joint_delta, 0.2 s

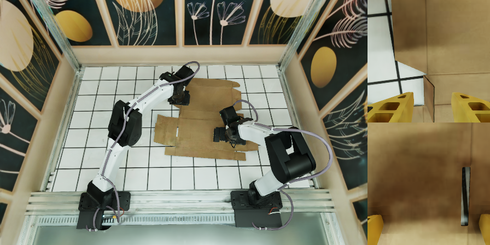R joints 22 89 41 -26 7 26, 276 -222 15, 29 -3 -96, -11 -99 0, 89. L joints -36 137 121 -57 -7 -30, 441 -2 80, 31 -10 -94, -12 -99 7, 33. Camera -167 -8 963, 49 -1 -87, -1 -100 0

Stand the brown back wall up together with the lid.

R501514489522500501499 L510592603384541500490
